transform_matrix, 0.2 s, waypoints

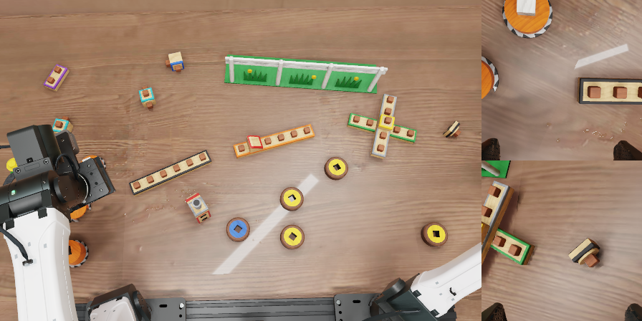R 355 -514 170, 49 41 -77, 14 -91 -40, 57. L 240 314 164, 37 2 -93, 40 -91 14, 58. Camera 20 38 903, 33 -1 -94, -2 -100 0
right matrix: 0.863 0.144 0.485 0.355 -0.082 -0.907 0.414 -0.514 0.499 -0.397 -0.770 0.170; gripper: 0.057
left matrix: 0.839 0.395 0.375 0.240 0.419 -0.908 0.020 0.314 0.348 0.140 -0.927 0.164; gripper: 0.058

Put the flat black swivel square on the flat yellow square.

right matrix: 0.666 0.485 0.566 0.355 0.201 -0.848 0.491 -0.514 0.718 -0.213 -0.663 0.160; gripper: 0.058
left matrix: 0.841 0.395 0.369 0.240 0.420 -0.908 0.016 0.314 0.341 0.142 -0.929 0.164
